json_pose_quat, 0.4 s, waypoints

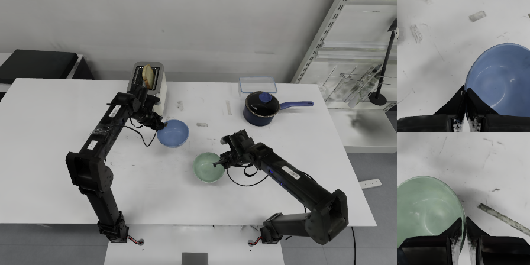R 260 -109 86, 26 40 -88, 41 -87 -28, 3. L 390 150 149, 20 -43 -88, -51 -81 29, 3. Camera -107 8 883, 54 -2 -84, 0 -100 2
{"right": {"position": [0.260, -0.109, 0.086], "rotation": [0.178, -0.952, -0.181, -0.172], "gripper": 0.003}, "left": {"position": [0.390, 0.150, 0.149], "rotation": [0.192, 0.939, -0.240, 0.154], "gripper": 0.003}}

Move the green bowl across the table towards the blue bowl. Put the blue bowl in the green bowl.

{"right": {"position": [0.269, -0.055, 0.063], "rotation": [0.173, -0.954, -0.163, -0.181], "gripper": 0.000}, "left": {"rotation": [0.192, 0.939, -0.240, 0.155], "gripper": 0.000}}
